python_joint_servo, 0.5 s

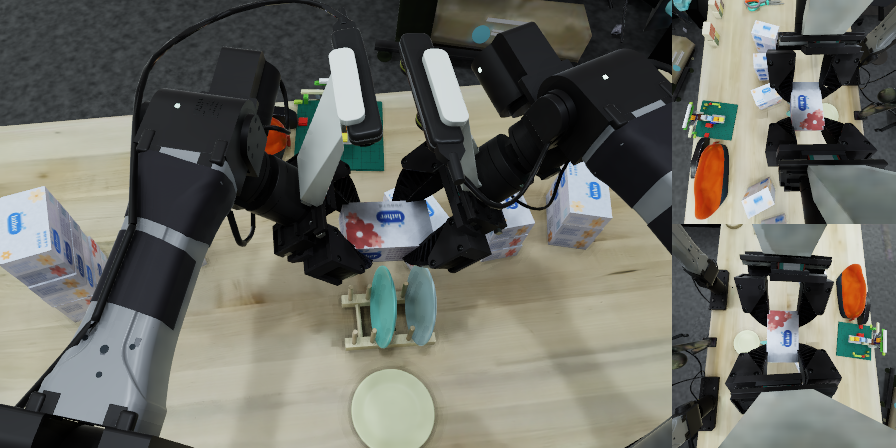R joints 19 99 102 -79 -39 -69, 299 -17 236, -3 66 -75, 100 6 1, 55. L joints -18 98 101 -79 40 68, 299 29 240, -2 -67 -74, -100 0 3, 54. Camera 19 90 768, 49 -5 -87, -11 -99 0
right.servo_j([0.339, 1.734, 1.785, -1.372, -0.679, -1.201])
right.gripper.move(0.055)
left.servo_j([-0.307, 1.704, 1.763, -1.386, 0.703, 1.179])
left.gripper.move(0.054)

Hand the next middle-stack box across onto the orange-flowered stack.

right.servo_j([0.339, 1.733, 1.779, -1.366, -0.668, -1.178])
right.gripper.move(0.042)
left.servo_j([-0.305, 1.699, 1.754, -1.370, 0.702, 1.169])
left.gripper.move(0.081)
